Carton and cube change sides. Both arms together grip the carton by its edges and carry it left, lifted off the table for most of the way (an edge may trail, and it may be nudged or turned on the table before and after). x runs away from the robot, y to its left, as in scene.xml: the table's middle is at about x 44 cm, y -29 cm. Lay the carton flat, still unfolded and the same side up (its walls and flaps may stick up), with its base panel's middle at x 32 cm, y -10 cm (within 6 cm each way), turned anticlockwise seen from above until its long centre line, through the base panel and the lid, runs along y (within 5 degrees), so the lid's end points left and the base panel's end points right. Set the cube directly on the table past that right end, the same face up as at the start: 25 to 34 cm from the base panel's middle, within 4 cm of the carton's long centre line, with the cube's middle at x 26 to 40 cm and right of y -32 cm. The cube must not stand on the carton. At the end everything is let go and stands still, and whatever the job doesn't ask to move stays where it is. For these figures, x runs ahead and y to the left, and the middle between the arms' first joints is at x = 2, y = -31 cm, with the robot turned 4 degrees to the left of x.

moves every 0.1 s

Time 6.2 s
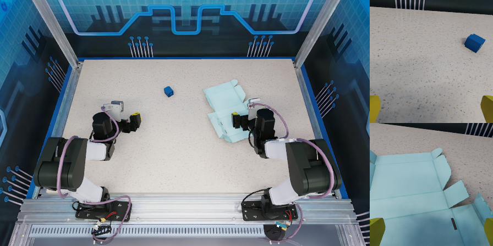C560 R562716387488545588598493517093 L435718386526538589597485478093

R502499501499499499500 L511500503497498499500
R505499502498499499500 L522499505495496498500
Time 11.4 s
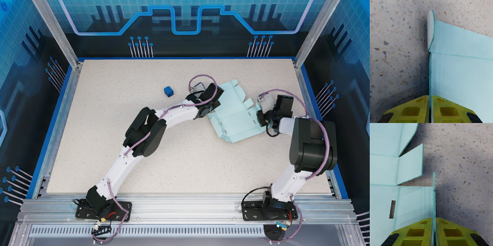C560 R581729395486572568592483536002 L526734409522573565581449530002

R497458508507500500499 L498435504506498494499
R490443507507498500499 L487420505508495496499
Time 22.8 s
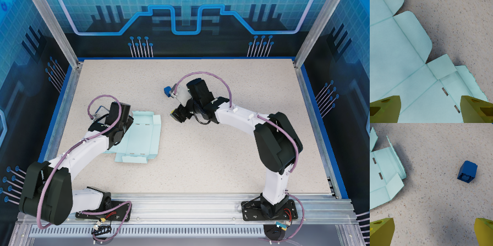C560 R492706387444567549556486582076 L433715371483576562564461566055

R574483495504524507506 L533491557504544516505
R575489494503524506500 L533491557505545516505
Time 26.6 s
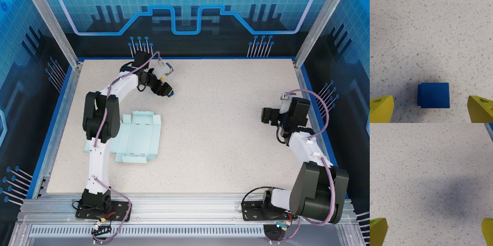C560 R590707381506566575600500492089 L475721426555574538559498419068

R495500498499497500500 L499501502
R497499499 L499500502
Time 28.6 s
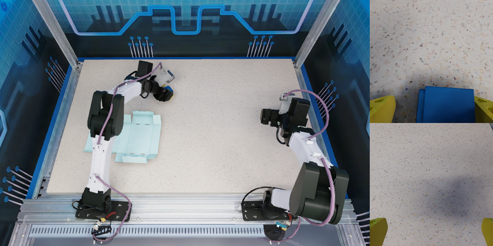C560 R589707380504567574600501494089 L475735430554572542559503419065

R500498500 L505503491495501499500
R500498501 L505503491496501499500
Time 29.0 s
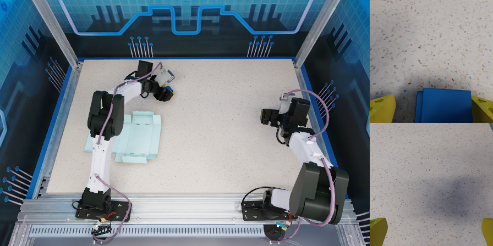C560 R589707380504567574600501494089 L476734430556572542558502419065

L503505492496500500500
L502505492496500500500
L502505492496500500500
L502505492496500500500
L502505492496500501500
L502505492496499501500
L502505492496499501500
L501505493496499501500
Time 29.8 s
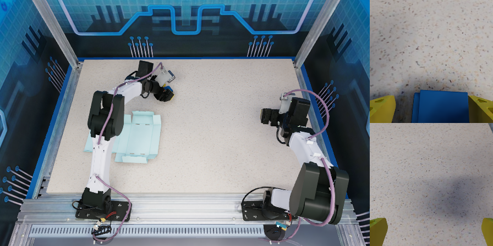C560 R589707380504567574600500494089 L476734429556572542558502419065

L500505493496499501500
L500505493496499501500
L500505493496499501500
L500505493496499501500
L500505493496499501500
L500505493496499501500
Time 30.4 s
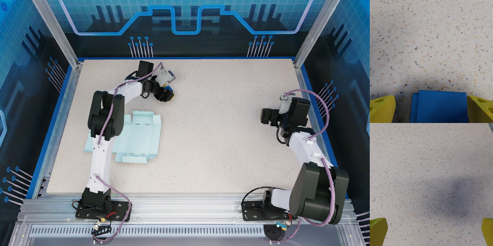C560 R589707380504567574600500494089 L476735429556572541558502419065

L500505494496499501500
L499504495497499500500
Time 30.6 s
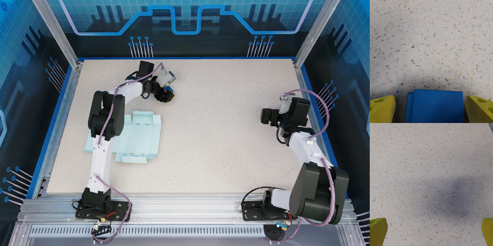C560 R589707380504567574600500494089 L477735428556573540558500418065

L498502497
L498502498
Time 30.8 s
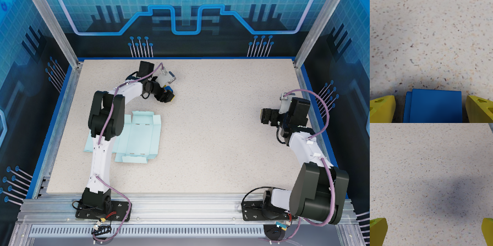C560 R589707380504567574600500494089 L477735428556573540558500419065

L498502498
L498502498
L498502498
L498502498
L498502498
L498502498
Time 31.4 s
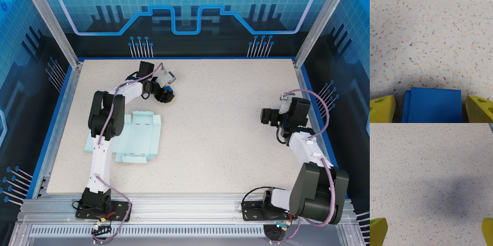C560 R589707380504567574600500494089 L477736428556573539558499419065

hold
hold
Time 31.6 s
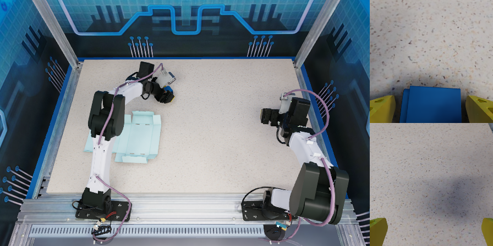C560 R589707380504567574600500494089 L477736427556573539558499419065

hold
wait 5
L499499500500500500460
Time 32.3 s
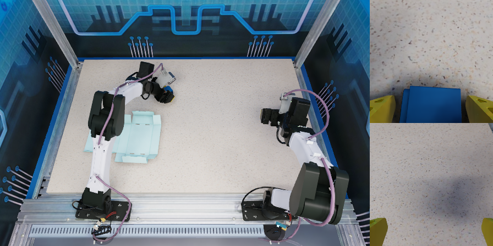C560 R589707380504567574600500494089 L477736428556573539558499419056

L500499500500500500460
L500499500500500501460
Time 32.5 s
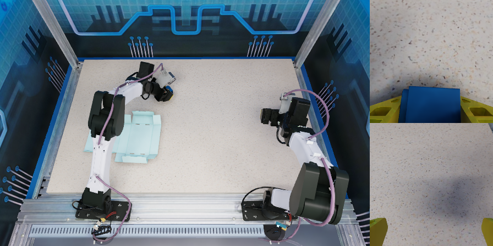C560 R589707380504567574600500494089 L477736428556573539558499419041

L500499500500500501461
L499499500500500501461
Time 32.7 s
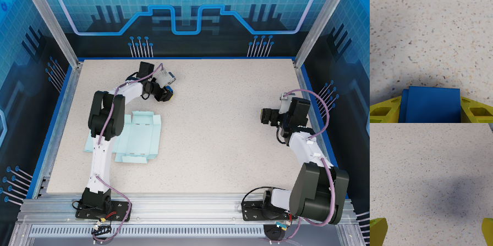C560 R589707380504567574600500494089 L477736428556573539558499419041

L499499500500500501461
L500470502504500500490
L500441505508499499490
L498442497507497502490
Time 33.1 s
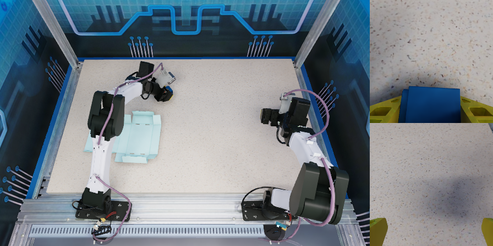C560 R589707380504567574600500494089 L476734427555574539559499419041

L498444491506496504490
L505449491510496503490
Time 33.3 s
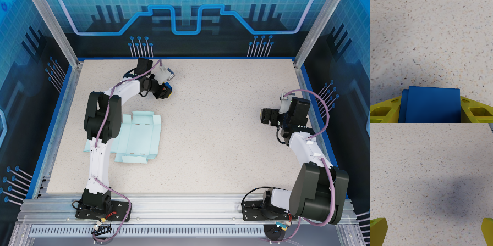C560 R589707380504567574600500494089 L476726425554573542560502420041

L514458492511497501490
L516487491503500499490
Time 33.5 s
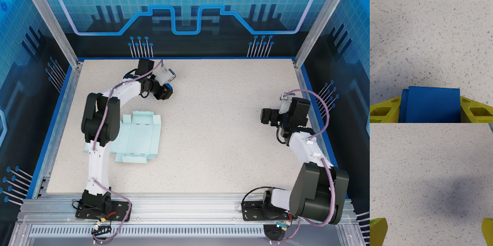C560 R589707380504567574600500494089 L478725421553574542560502420041

L516507495497503498490
L509504502498502497490
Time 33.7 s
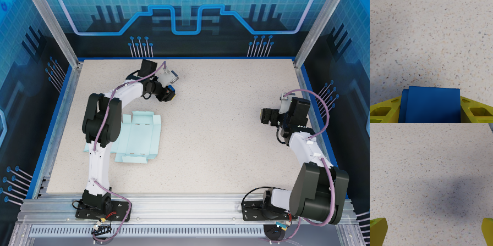C560 R589707380504567574600500494089 L480725420554574540559501420041

L506503504
L505501505
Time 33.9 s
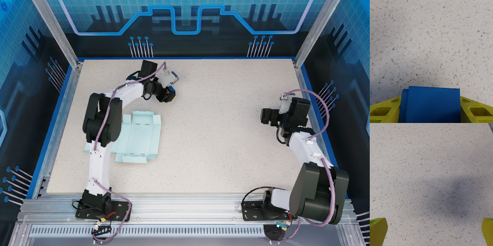C560 R589707380504567574600500494089 L480726419554574539559499419041

L504498505
L504497506
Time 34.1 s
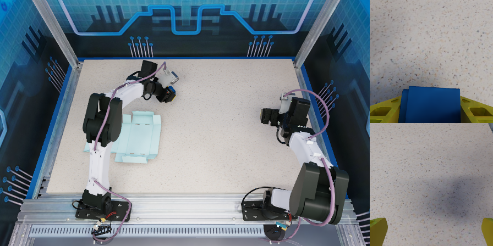C560 R589707380504567574600500494089 L480727419554574539559499419041

L504497506
L504498506
L504498506
L504497506
L504498506
L504497506
L503497506
L503498506
L507480501508499500490
L512463496515497500490
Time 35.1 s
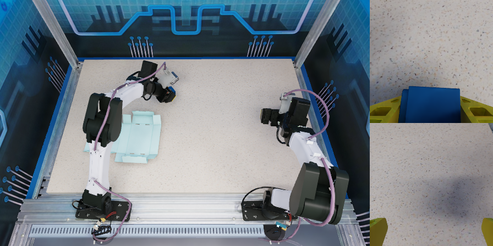C560 R589707380504567574600500494089 L480728418554575538560499420041

L524464478515496499490
L538456467516497497490
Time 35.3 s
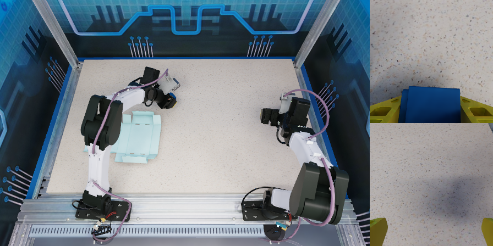C560 R589707380504567574600500494089 L482729410552577538560500420041

L549454461516498495490
L551460459515497494490
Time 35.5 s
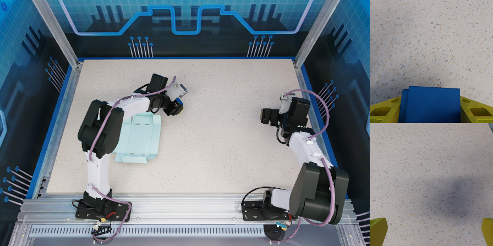C560 R589707380504567574600500494089 L491726400553575539558502419041

L549467458513496493490
L547470458511494493490
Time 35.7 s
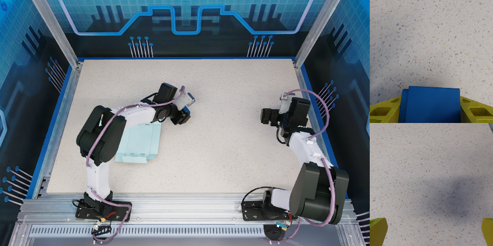C560 R589707380504567574600500494089 L498727389553575539557502418041

L546469459511494492490
L546466461511493492490
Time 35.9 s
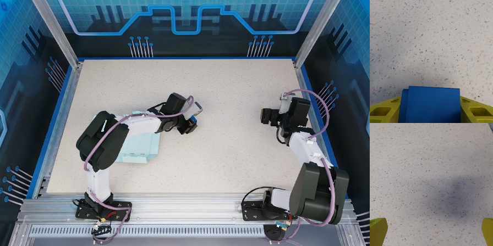C560 R589707380504567574600500494089 L505727378554575539557502418041

L542469467511493491490
L539474472510493491490
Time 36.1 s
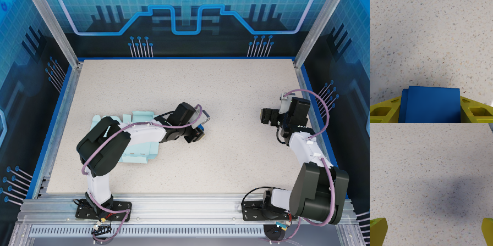C560 R589707380504567574600500494089 L512727369555574539556502417041

L528498482507492494490
L521519488505492498490
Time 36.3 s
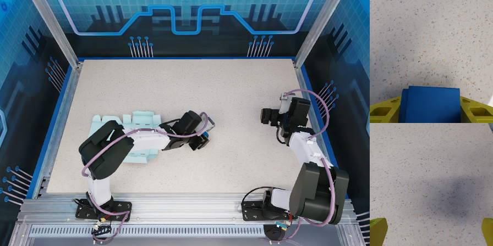C560 R589707380504567574600500494089 L516729363555574540557502418041

L515519499505493497490
L512519504505494498490
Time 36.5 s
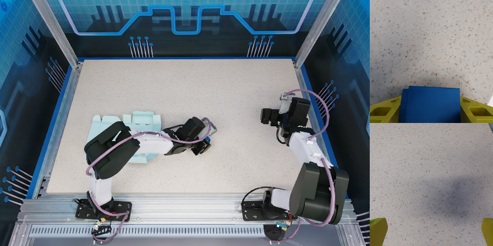C560 R589707380504567574600500494089 L517734361553575540558502419041

L511507504502497497490
L516494503501501496490
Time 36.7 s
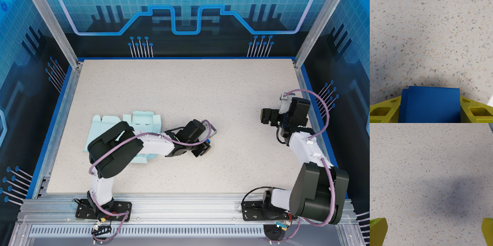C560 R589707380504567574600500494089 L518736360553575540559502419041

L514494503500501497490
L513494504
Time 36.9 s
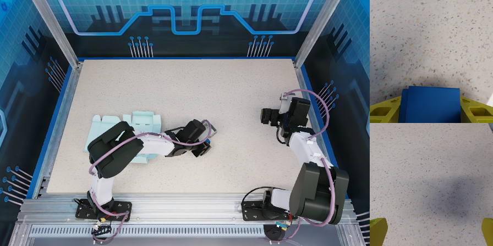C560 R589707380504567574600500494089 L518736360553575540559501419041

L513494504
L512494504
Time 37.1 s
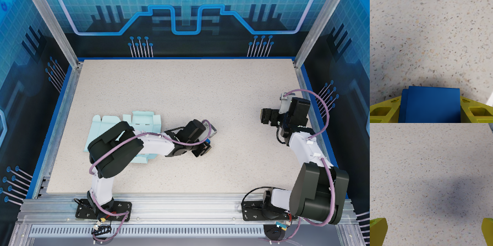C560 R589707380504567574600500494089 L518736360553575539559500420041

L512494504
L512494504
L512494504
L512494504
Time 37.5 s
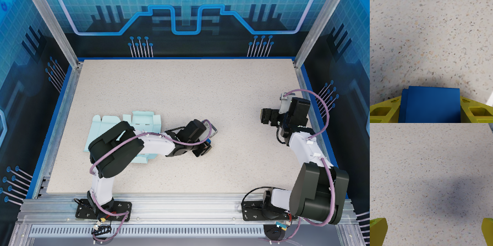C560 R589707380504567574600500494089 L519736360553575539559500419041

L510494504
L506495504
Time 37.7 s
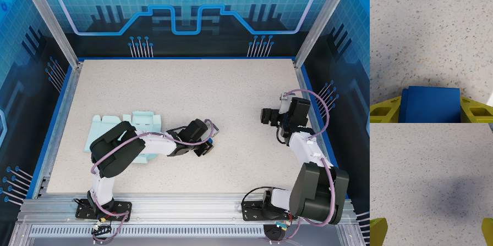C560 R589707380504567574600500494089 L520735361554574540559500419041

L502497503
L500499502
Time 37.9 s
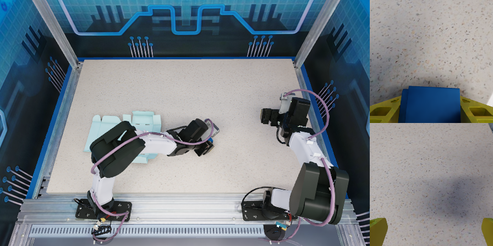C560 R589707380504567574600500494089 L521735361554574540559500419041

L501499502
L500499502
L500499502
L501499502
L500499502
L500499502
L500499502
L500499502
L501499502
L501499502501500500521
L500499502501500500521
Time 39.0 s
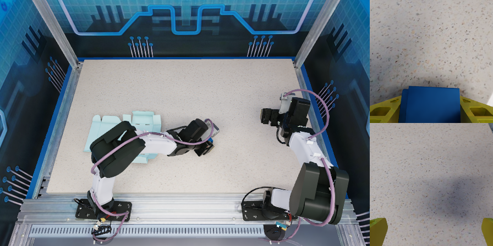C560 R589707380504567574600500494089 L521735361554574540559500419051

L500499502501500500519
L500499502
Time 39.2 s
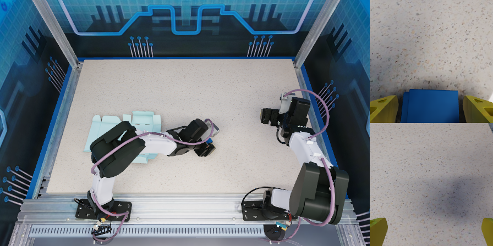C560 R589707380504567574600500494089 L521735361554574540559500419060

L501499502
L501499502
L492484496502500498500
L484469490503500497500
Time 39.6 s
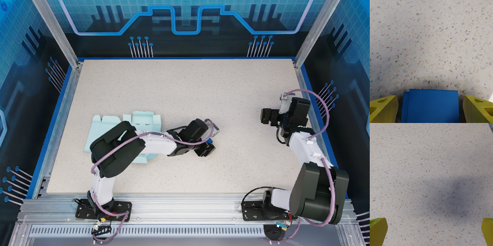C560 R589707380504567574600500494089 L520735361554574540559500419060

L473460482503500497500
L466451478503500497500
